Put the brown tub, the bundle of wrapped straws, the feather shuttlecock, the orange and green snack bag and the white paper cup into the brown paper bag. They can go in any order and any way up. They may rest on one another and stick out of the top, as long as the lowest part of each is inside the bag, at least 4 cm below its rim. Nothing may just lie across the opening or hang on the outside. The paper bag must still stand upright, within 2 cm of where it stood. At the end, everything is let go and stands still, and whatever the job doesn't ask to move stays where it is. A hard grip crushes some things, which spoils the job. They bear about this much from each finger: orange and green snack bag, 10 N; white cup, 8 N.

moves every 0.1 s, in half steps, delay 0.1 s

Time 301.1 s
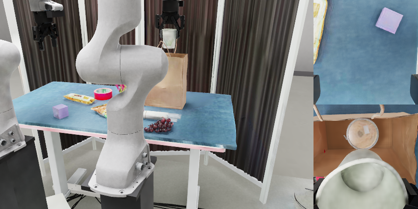C522 R516541560498600499595502468067e482462446 L379551543503600502476502403085e346469428

R505508536503498495500
R504508534
R505504530
R506500525
R508498523
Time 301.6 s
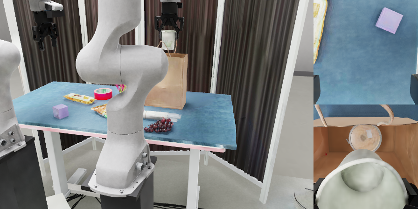C522 R515542562498600500595502470067e482463449 L379551543503600502476502403085e346469428

R507496521
R509498519
R507500513
R506502507
R504502501
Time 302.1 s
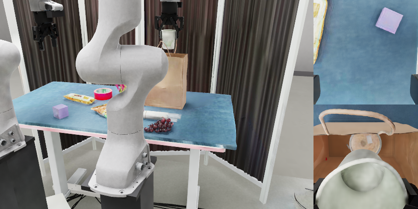C522 R516542565499600501596501471067e482463450 L379551543503600502476502403085e346469428

hold
R501498496
R501498496
R499498496
R499498496
